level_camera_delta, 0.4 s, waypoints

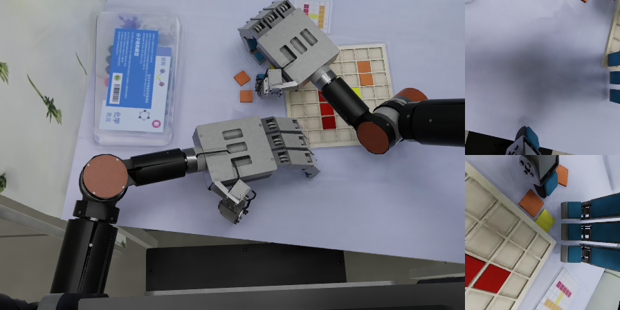R 58 898 455, -8 99 13, 10 13 -99, 18, tips -99 -69 133, -90 -98 127, -65 -115 124, -40 -130 120. L 34 874 187, -14 98 -12, 66 19 73, 141, tips -105 37 147, -155 202 129, -125 219 128, -93 232 128. Camera 907, 0 96 28, 100 0 0

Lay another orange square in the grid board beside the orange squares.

R511500501501500499503t496500500i500500500m500500500r500501500 L500500500500500500501t500500500m500500500r500500500
